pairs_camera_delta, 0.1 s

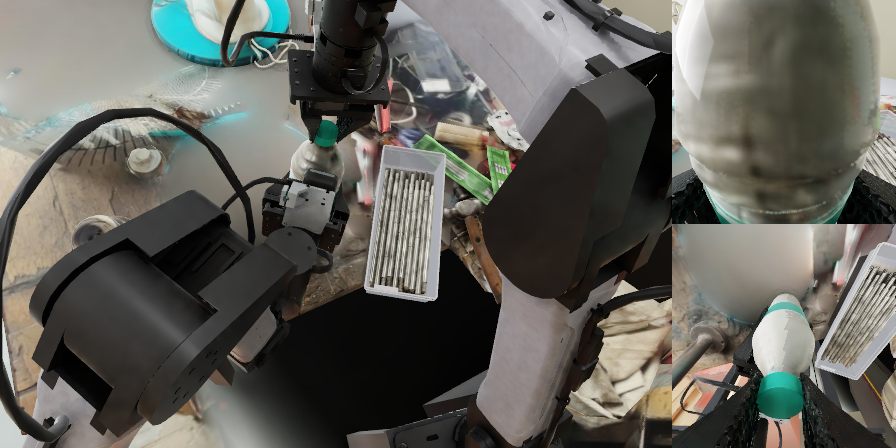R -13 -110 514, -19 47 86, 98 -1 22, 30. L -31 -59 622, 20 -81 55, 96 26 4, 68. Camera 680, 12 -44 -89

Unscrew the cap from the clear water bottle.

R: position x=+0 y=-3 z=-5 rotation rx=+7.0 ry=-17.4 rz=-31.7 grip=-30 | L: position x=+0 y=+0 z=+0 rotation rx=-0.1 ry=+0.1 rz=+0.1 grip=-41
